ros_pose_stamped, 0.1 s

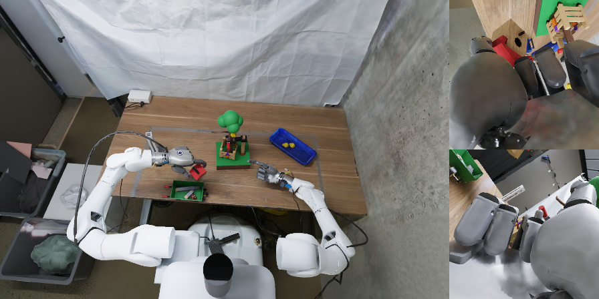R 465 -112 196, -9 80 59, -43 -57 70, 59, tips -37 -132 237, -34 -203 238, -7 -141 131, 15 -145 126, 32 -145 125. L 378 159 241, 1 -41 -91, 66 -68 31, 59, tips -54 127 240, -54 198 240, -17 134 146, 1 139 144, 16 149 121. Camera -128 5 1299, 51 3 -86, 8 -100 2
right_pose: {position: {x: 0.4653, y: -0.1123, z: 0.1962}, orientation: {x: -0.139, y: 0.430, z: 0.875, w: 0.175}}
right_gripper: {position: 0.0592}
right_thumb: {thumb_x: -0.0369, thumb_y: -0.1323, thumb_z: 0.2369}
right_index: {index_x: -0.0337, index_y: -0.2031, index_z: 0.2383}
right_middle: {middle_x: -0.0069, middle_y: -0.1411, middle_z: 0.1313}
right_ring: {ring_x: 0.0152, ring_y: -0.1450, ring_z: 0.1262}
right_little: {little_x: 0.0316, little_y: -0.1445, little_z: 0.1248}
left_pose: {position: {x: 0.3781, y: 0.1586, z: 0.2405}, orientation: {x: 0.915, y: 0.346, z: -0.070, w: 0.197}}
left_gripper: {position: 0.0590}
left_thumb: {thumb_x: -0.0540, thumb_y: 0.1274, thumb_z: 0.2397}
left_index: {index_x: -0.0539, index_y: 0.1980, index_z: 0.2396}
left_middle: {middle_x: -0.0175, middle_y: 0.1344, middle_z: 0.1459}
left_ring: {ring_x: 0.0013, ring_y: 0.1387, ring_z: 0.1435}
left_little: {little_x: 0.0163, little_y: 0.1492, little_z: 0.1211}

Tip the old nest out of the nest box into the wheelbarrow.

right_pose: {position: {x: 0.4553, y: -0.0977, z: 0.2000}, orientation: {x: -0.110, y: 0.407, z: 0.896, w: 0.140}}
right_gripper: {position: 0.0622}
right_thumb: {thumb_x: -0.0368, thumb_y: -0.1326, thumb_z: 0.2368}
right_index: {index_x: -0.0336, index_y: -0.2027, index_z: 0.2383}
right_middle: {middle_x: -0.0068, middle_y: -0.1410, middle_z: 0.1314}
right_little: {little_x: 0.0316, little_y: -0.1445, little_z: 0.1249}
left_pose: {position: {x: 0.3770, y: 0.1252, z: 0.2533}, orientation: {x: 0.935, y: 0.298, z: -0.046, w: 0.187}}
left_gripper: {position: 0.0153}
left_thumb: {thumb_x: -0.0540, thumb_y: 0.1270, thumb_z: 0.2397}
left_index: {index_x: -0.0538, index_y: 0.1977, index_z: 0.2396}
left_ring: {ring_x: 0.0013, ring_y: 0.1387, ring_z: 0.1436}
